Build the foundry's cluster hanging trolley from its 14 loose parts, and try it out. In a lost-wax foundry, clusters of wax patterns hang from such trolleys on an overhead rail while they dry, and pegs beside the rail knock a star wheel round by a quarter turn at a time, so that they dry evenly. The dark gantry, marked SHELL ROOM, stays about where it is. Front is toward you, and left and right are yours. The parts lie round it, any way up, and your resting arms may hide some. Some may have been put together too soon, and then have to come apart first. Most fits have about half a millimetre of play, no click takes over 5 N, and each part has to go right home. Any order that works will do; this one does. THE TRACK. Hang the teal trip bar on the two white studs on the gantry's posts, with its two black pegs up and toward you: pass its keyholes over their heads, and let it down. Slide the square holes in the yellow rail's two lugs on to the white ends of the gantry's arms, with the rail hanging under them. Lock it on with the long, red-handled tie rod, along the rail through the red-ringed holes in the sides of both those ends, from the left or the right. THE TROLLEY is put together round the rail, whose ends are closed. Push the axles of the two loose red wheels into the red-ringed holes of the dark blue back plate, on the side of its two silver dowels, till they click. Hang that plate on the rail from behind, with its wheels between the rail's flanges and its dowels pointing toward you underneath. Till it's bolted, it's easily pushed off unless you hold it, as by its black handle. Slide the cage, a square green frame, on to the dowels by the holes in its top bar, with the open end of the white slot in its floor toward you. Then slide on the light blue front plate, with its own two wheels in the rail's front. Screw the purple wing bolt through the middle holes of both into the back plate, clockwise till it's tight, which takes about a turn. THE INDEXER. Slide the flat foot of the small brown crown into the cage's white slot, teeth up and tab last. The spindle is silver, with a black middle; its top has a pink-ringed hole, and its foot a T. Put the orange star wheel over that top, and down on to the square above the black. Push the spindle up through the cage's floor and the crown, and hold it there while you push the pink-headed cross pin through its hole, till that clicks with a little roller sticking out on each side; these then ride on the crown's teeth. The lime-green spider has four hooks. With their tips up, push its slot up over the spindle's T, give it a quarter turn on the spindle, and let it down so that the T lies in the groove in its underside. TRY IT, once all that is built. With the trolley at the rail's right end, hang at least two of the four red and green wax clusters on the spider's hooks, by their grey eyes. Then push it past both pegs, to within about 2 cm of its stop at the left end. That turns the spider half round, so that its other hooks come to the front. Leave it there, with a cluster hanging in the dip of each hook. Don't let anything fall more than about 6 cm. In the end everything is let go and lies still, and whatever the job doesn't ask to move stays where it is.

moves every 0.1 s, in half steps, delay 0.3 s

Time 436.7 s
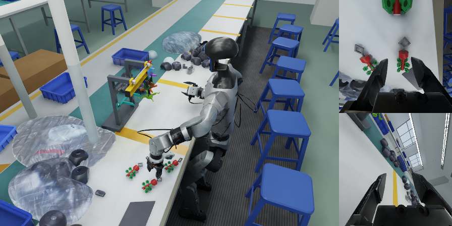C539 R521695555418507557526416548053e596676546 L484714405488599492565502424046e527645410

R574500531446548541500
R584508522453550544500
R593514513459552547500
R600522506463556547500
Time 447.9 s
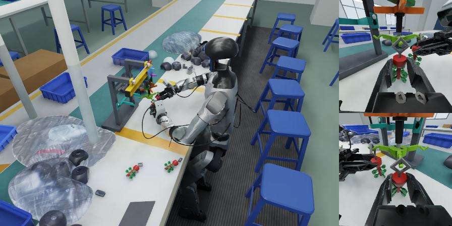C539 R480704535413527459457500591025e565677556 L476704520457501590590498543026e518687441

R500502500 L500504502
R500506500498498500490 L500508502
R500506502 L500508502
R500508502 L500506500
R500504502500500500519 L500504500498500500519
R500502502500500500519 L502504500500500500520
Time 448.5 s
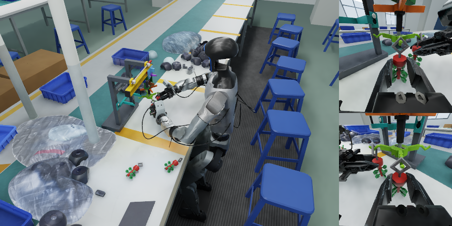C539 R480705534413526458457501590025e564677556 L476704521457501590590498543026e518687441

R502502502500500498517 L502502500500500500517
hold
hold
hold
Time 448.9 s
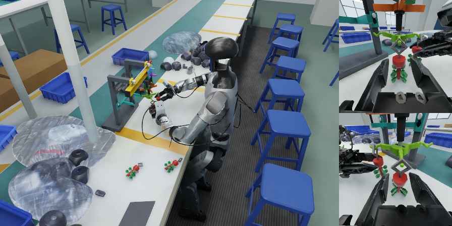C539 R480705535413526457456501590042e564678556 L476705521457501590590499543043e518688442

hold
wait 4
R517494509 L506502487
R534490517 L514502476
R547480523 L520498462
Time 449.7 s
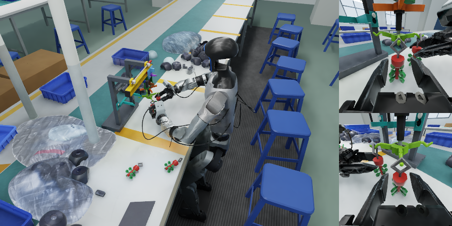C539 R480706535414527458456501590043e565677556 L476705521457501590590498543044e519688441

R549470525495500505500 L524492461
R568458534495494507500 L526464461507484505500
R583448542495488509500 L529438464511468510500
R590436549494480513500 L530404476514452516488
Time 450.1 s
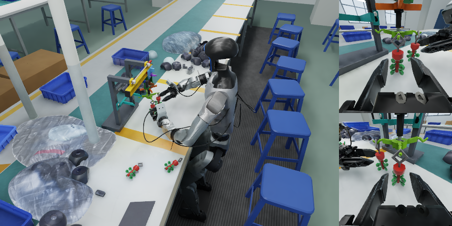C539 R487705538414529458456501590043e570674558 L478706515457502590590499543044e520687437

R586428547491474517500 L526388488516440518488
R566438544493480517500 L506376499517434521493e514528532
R549452537496486514500 L484378498515430520500e503534563
R525470524499494510500 L466386495513432520500
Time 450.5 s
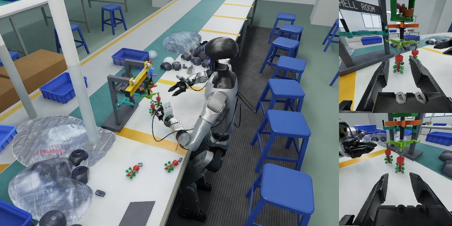C539 R503699544418527449448503585043e581666561 L482695509439495579579501561037e523686430

R510484518 L461398492509436520500
R502494512 L471426494506450515500
R501498510 L477448493503462510500
R501498510 L485478492499478506500
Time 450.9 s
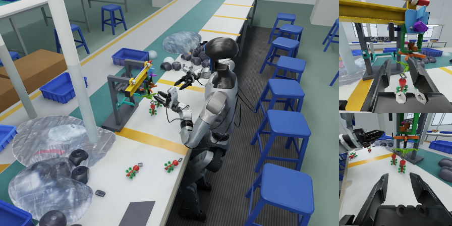C539 R511692549422520441440501580043e585662561 L480675510415480549550500587033e524691440

R501498510 L491490495500490502500
R501498508 L497498495
R501500504 L498496498
hold
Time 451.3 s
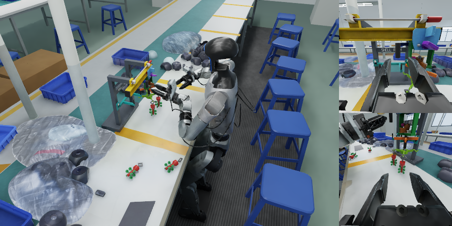C539 R511692549422520441440501580043e585662561 L477666510409474531532500595033e521691449

hold
hold
hold
L485492508
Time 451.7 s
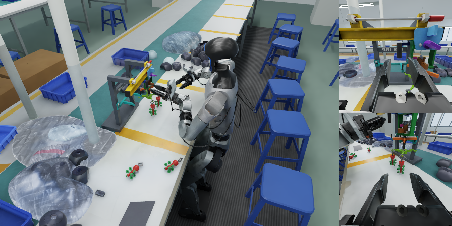C539 R511692550421520442440501580043e585662561 L476666509408474530531500595033e521691449

L470488514502498498500
L455488518
L447492517
L454494514
L462498511
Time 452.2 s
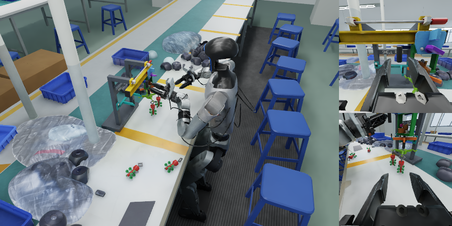C539 R511692550421520442441501580043e585662561 L473664510408473528530500596033e520690451

L479502507
L490502503
L498502502500500498486
L500500502500500498486
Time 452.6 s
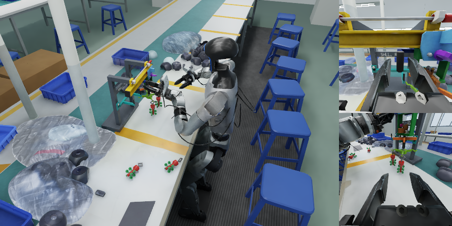C539 R511692550421520442441501580043e585662561 L466662513408474528529499596033e517688454

L500500502500500498491
hold
hold
hold
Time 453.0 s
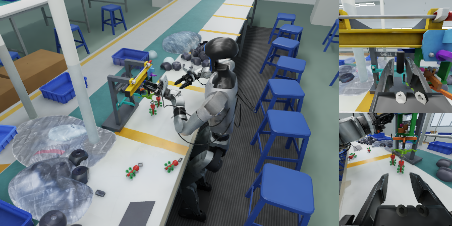C539 R511692550421520442441501580043e585662561 L466663513407474528529499596020e517687455

hold
hold
hold
hold
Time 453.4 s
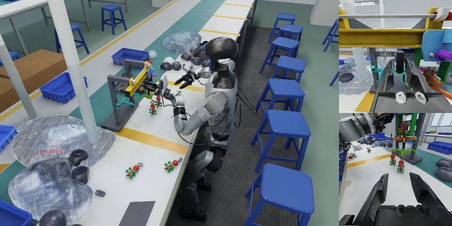C539 R511692550421520442441501580043e585662561 L466663513407475528529499596019e517687454

hold
L499500496
L497500492
L495500489
L496504487
L496504487
L496504487
L496504487
L494504485
